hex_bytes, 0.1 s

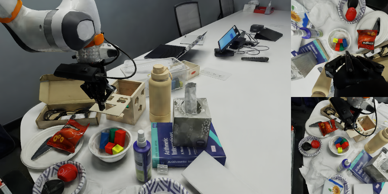R -164 382 560, 3 100 -4, -91 5 42, 0. Camera 558, -2 53 85, 100 4 0

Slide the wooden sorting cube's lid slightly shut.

7FB8038767F67F07D6FFF
